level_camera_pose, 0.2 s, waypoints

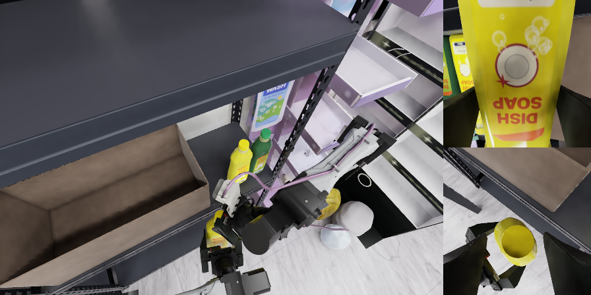R -5 589 152, -81 51 29, 39 10 92, 64. L -13 728 141, -20 58 79, -98 -8 -19, 79. Camera 800, 0 84 55, 100 0 0
R499647288419551529539510592064 L497682285480558579402492481079

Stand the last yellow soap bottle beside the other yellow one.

R499647288419551529539509592064 L496675288480551583402495479038
